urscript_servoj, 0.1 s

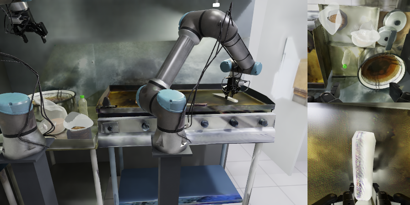R joints 32 -52 86 -131 -79 -62, 536 -814 41, 22 1 -98, -8 100 -1, 33. L joints 73 -126 112 -102 -81 -16, 373 372 428, 47 2 -88, -2 100 1, 87. Camera -678 -193 465, 94 -6 -35, -6 -100 0
servoj([0.5618, -0.9022, 1.5037, -2.2889, -1.3851, -1.0735]) # right
rq_move(158) # right
servoj([1.2689, -2.2010, 1.9526, -1.7872, -1.4139, -0.2833]) # left
rq_move(1) # left

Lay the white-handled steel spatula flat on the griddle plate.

servoj([0.5599, -0.8903, 1.5143, -2.3149, -1.3799, -1.0743]) # right
rq_move(255) # right
